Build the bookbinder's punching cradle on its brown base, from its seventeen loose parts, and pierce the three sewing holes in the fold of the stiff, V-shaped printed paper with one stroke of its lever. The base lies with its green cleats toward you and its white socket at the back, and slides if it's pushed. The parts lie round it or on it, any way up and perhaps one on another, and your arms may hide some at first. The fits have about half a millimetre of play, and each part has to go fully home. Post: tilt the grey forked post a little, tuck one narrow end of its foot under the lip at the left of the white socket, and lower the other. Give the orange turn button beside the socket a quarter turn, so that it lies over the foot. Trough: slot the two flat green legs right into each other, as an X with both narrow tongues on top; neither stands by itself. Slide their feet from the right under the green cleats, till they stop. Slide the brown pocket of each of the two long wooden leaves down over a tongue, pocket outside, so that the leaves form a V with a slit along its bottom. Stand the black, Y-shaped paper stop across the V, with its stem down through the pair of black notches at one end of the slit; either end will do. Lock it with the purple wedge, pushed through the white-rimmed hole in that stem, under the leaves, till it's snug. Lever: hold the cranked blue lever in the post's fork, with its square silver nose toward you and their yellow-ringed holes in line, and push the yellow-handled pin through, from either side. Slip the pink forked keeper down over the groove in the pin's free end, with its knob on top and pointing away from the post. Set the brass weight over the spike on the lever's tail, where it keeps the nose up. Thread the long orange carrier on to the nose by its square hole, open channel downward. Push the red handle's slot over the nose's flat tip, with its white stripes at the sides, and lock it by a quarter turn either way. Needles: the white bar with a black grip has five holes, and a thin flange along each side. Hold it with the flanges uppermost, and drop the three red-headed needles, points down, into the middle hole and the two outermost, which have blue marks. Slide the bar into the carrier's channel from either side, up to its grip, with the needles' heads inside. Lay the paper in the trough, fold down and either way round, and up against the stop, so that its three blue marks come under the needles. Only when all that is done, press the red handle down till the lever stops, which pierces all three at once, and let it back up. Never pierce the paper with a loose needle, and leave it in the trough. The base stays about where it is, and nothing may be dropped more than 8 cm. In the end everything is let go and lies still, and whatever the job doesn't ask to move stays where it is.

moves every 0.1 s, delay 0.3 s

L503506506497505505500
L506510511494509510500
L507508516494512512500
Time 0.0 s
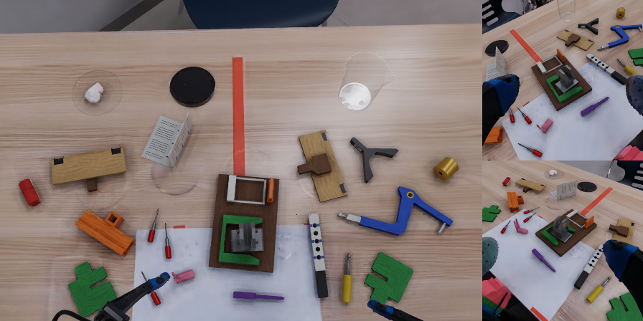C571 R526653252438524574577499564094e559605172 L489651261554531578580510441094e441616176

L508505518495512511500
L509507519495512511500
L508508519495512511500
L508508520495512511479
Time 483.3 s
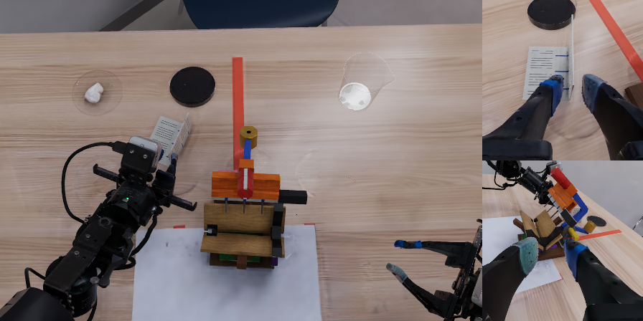C571 R545657274409504542541484590023e587614217 L471688321532551580593499464017e437632238

L501500500500500500483
L501500500500500500495
hold
hold
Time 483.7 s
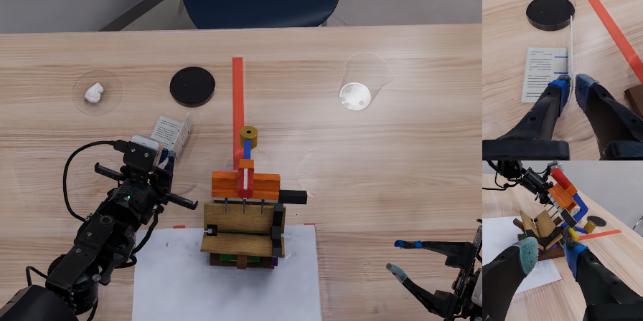C571 R545657274409504542541484590023e587614217 L472688322532551580593498463003e438632239

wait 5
L498488498
L497476497500500501500
L496468490505507503500
L495468484509513505500
L492476478509516507500
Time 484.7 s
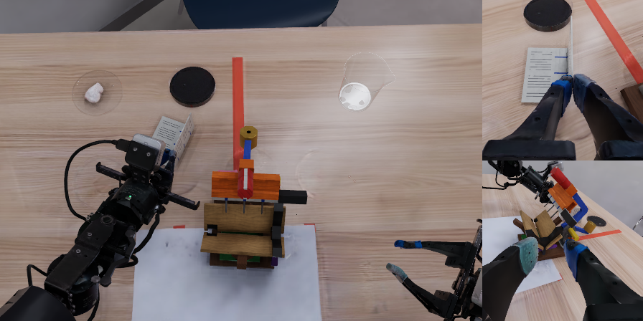C571 R545657274409504542541484590023e587614217 L473686321533551579593499463001e436631238

L492481476509516507500
L492484477509516507500
L492485477509516507500
L492487477509516507500
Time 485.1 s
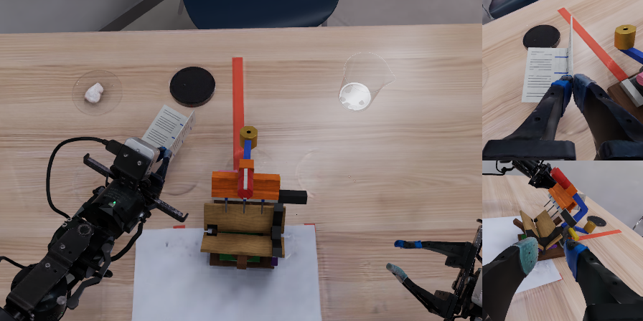C571 R545657274409504542541484590023e587614217 L473674316544544578585509448001e426626234

L492489477509516507500
L493492477509515507500
L493493478509515507500
L493497478509516508500
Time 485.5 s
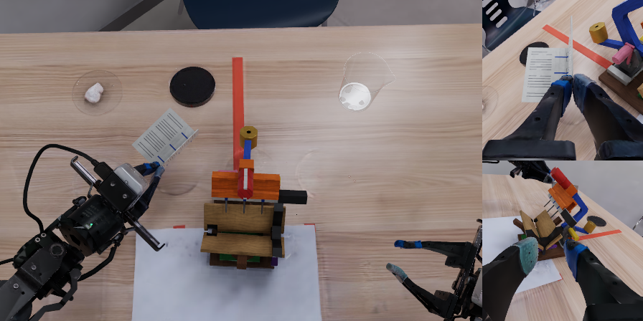C571 R545657274409504542541484590023e587614217 L472668307558538572569525432001e419620230

L491499479509515508500
L491500481510515507500
L491501482510515507500
L492504482510515507500
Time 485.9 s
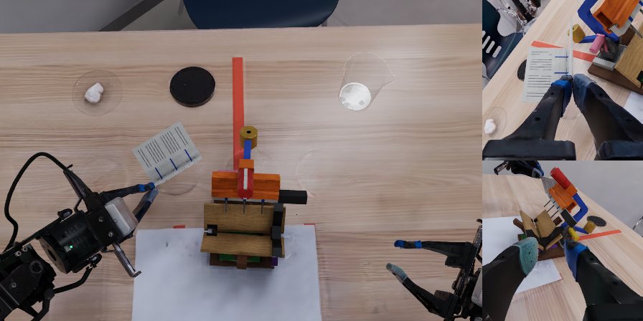C571 R545657274409504542541484590023e587614217 L471665296571535561546543422001e415615227

L492505482510514507500
L493508482510514507500
L494510481510515506500
L496506490506509504500
